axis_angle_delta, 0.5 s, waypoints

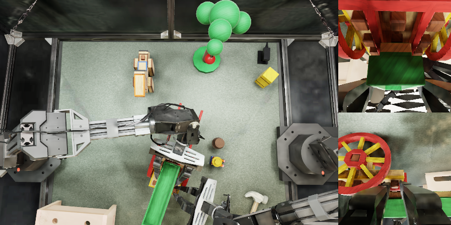R -119 -26 101, 23 67 -71, -95 32 -1, 13. L -77 5 138, -71 24 -66, -31 -95 -2, 52. Camera 14 -3 861, 15 1 -99, 1 -100 0

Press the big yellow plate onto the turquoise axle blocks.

right position: 0.0 0.0 0.0; gripper: 0.0
left position: 0.1 -0.1 -0.5; rotation: -0.85 0.24 0.46 0.4; gripper: 1.1
